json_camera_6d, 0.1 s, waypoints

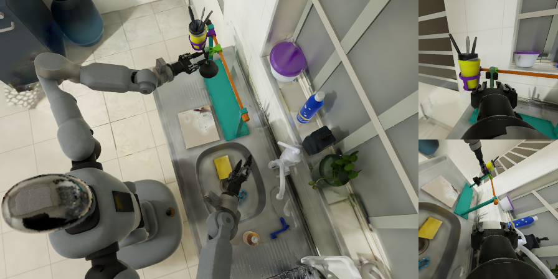R 144 78 1174, 37 -75 55, 48 -35 -80, 64. L -21 -375 1320, 82 -45 34, 55 79 -26, 35. Camera 1444, 0 -29 -96
{"right": {"position": [0.144, 0.078, 1.174], "rotation": [-0.795, -0.564, -0.225, 0.479, -0.354, -0.804], "gripper": 0.064}, "left": {"position": [-0.021, -0.375, 1.320], "rotation": [0.155, -0.403, -0.902, 0.549, 0.794, -0.260], "gripper": 0.035}}

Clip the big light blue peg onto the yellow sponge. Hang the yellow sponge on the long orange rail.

{"right": {"position": [0.157, 0.135, 1.184], "rotation": [-0.648, -0.678, -0.345, 0.687, -0.327, -0.649], "gripper": 0.065}, "left": {"position": [-0.056, -0.346, 1.301], "rotation": [0.159, -0.405, -0.900, 0.545, 0.796, -0.262], "gripper": 0.075}}
